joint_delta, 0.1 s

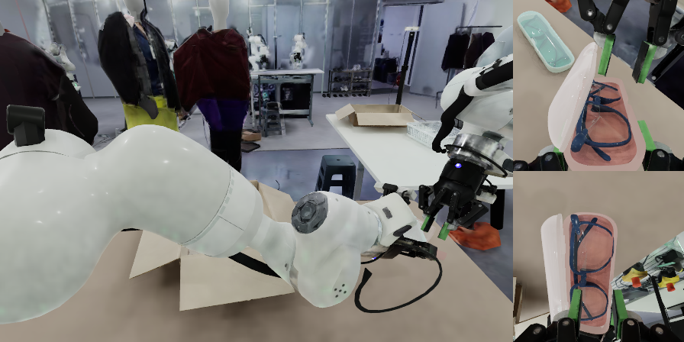R joints -10 -3 -1 -120 20 90 46, 424 -398 158, -35 42 -84, -85 -52 9, 33. L joints -61 35 -3 -100 -10 193 -9, 393 -344 127, 39 -74 -55, -72 -61 32, 58. Camera -103 -29 558, 90 4 -43, 3 -100 -3

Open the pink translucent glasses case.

R503498502482533546499501 L494499506500497499500460
